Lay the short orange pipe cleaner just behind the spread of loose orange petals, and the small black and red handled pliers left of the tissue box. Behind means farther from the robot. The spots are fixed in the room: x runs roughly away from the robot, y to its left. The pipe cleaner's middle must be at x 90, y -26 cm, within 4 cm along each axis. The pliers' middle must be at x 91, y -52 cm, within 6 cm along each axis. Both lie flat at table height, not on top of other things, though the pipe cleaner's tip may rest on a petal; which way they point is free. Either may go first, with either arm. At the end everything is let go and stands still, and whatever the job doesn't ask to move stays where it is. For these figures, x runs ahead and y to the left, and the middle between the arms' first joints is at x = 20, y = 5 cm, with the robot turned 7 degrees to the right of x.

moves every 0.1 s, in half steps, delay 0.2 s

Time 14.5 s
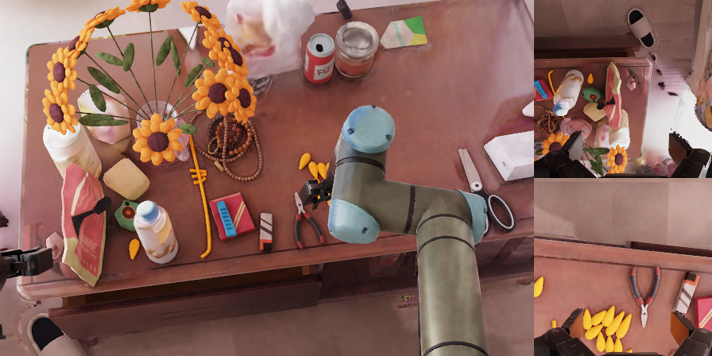C563 R534802385495600506403497476088 L413725331493587549401498489088

R461576493490496494500
R485534495
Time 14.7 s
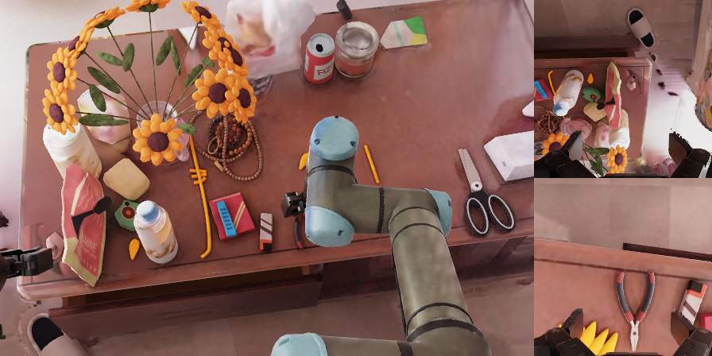C563 R527816384499600501403500474088 L413725331493587549401498489088

R498508499
hold
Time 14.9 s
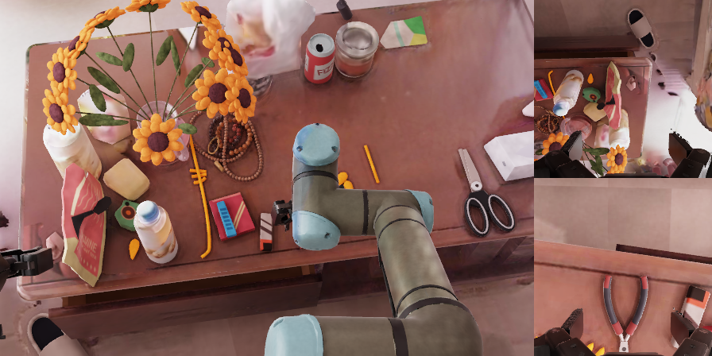C563 R526818384500600500404500474088 L413725331493587549401498489088

hold
hold
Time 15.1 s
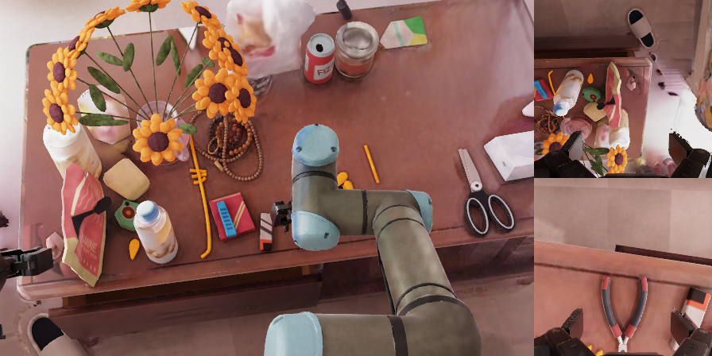C563 R526819384500600500404500473088 L413725331493587549401498489088

R502510500
R505518497500502500500
R505528495500502500489
R503532495500502500489
R501526498500502500490
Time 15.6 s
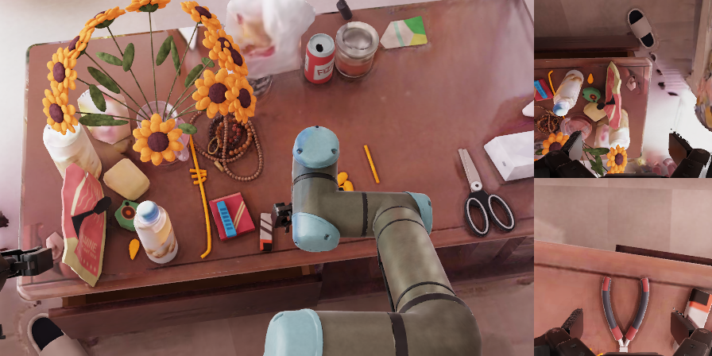C563 R527821383500600500403500474087 L413725331493587549401498489088

R502524500
R502522500
